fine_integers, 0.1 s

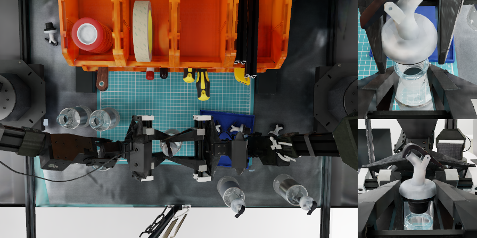R -114 23 187, -1 98 22, 100 1 -1, 31. L -114 21 126, 0 -85 -53, -100 1 0, 25. Camera -1 4 866, -7 0 -100, 1 -100 0
-11403,2275,18722,-10413,-10459,-12874,3132,-11437,2095,12564,16022,-16143,8897,2518

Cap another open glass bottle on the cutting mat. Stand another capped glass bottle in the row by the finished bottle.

-11418,2276,17501,-10323,-10529,-12944,2018,-11425,2151,12320,16041,-16252,8855,1254
